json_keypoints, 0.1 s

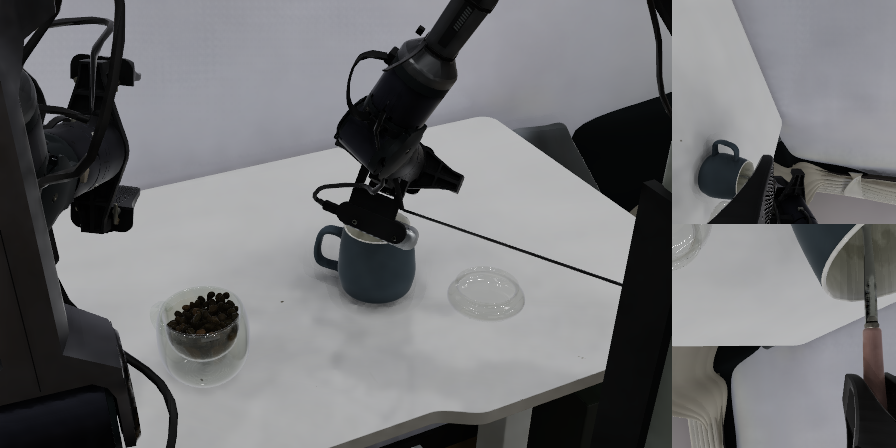R 390 -164 144, 61 -52 -59, 74 64 20, 11. L 337 168 289, 79 -54 -29, 23 -18 96, 99. Camera -435 326 669, 76 -37 -53, -43 -90 0
{"right": {"points": [316.7, -101.6, 215.8, 378.6, -174.1, 141.4, 401.3, -154.5, 147.5]}, "left": {"points": [242.0, 232.3, 324.1, 350.8, 157.1, 345.6, 322.8, 178.4, 231.7]}}

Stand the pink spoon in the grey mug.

{"right": {"points": [314.4, -99.0, 204.8, 380.5, -167.2, 130.9, 395.3, -154.3, 134.9]}, "left": {"points": [242.0, 232.0, 324.3, 351.0, 157.1, 346.1, 322.9, 178.4, 231.8]}}
